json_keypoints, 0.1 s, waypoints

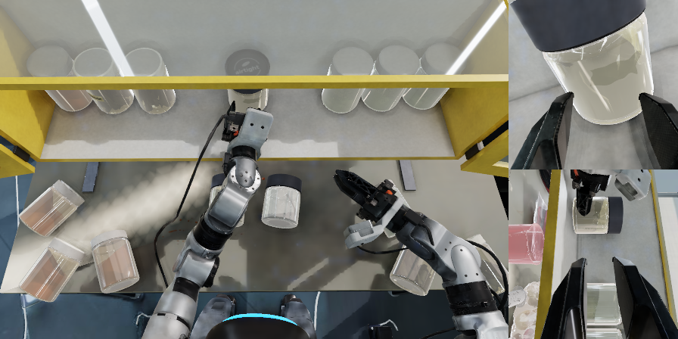R 337 -132 247, 62 78 -2, 1 2 100, 17. L 483 49 229, 99 2 -14, -2 -94 -34, 48. Camera 90 7 805, 41 3 -91, 6 -100 0
{"right": {"points": [262.7, -225.9, 249.1, 337.3, -132.4, 228.3, 337.6, -131.8, 265.6]}, "left": {"points": [364.0, 46.1, 245.7, 482.1, 17.0, 218.1, 483.7, 81.0, 240.9]}}

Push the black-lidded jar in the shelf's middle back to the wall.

{"right": {"points": [262.2, -225.2, 249.4, 337.1, -131.8, 228.8, 337.3, -131.2, 266.3]}, "left": {"points": [364.3, 44.1, 246.6, 482.4, 15.4, 218.4, 483.9, 79.4, 242.8]}}
